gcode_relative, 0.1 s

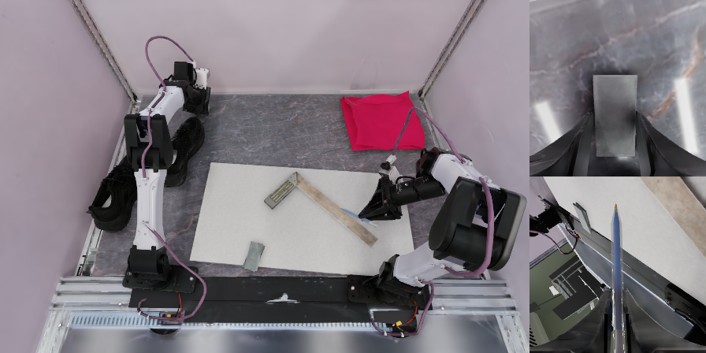R 174 -242 116, -2 77 -64, -22 -63 -75, 9. L 606 292 21, 58 -11 -81, -18 -98 0, 37. Camera -139 -13 851, 49 5 -87, 6 -100 -3

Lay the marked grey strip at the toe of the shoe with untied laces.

T1 G91 G1 X0.0 Y0.0 Z0.0 A0.0 B0.0 C0.0 S0.0
T2 G91 G1 X-0.5 Y0.0 Z-0.6 A0.0 B0.0 C0.0 S23.1
